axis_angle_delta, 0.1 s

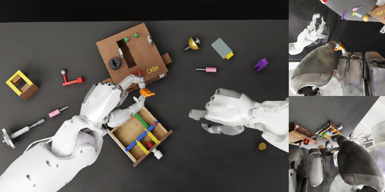R 375 -169 158, 1 36 -93, -74 -62 -25, 13, tips -46 -81 192, -42 -100 190, -23 -75 100, -5 -78 94, 15 -85 83. L 461 -27 216, 22 -89 -41, 94 7 34, 13, tips -38 86 192, -38 106 191, -17 77 102, 2 78 96, 21 80 84. Camera 260 -6 1026, 23 -3 -97, -11 -99 0

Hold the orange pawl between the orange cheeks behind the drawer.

right position: 1.2 1.8 2.3; rotation: 0.67 0.10 -0.73 8.8; gripper: 1.5; thumb: 0.0 -0.1 0.0
left position: 0.0 0.0 0.0; rotation: -0.03 -0.55 -0.84 0.1; gripper: 0.0; middle: 0.0 0.0 0.0
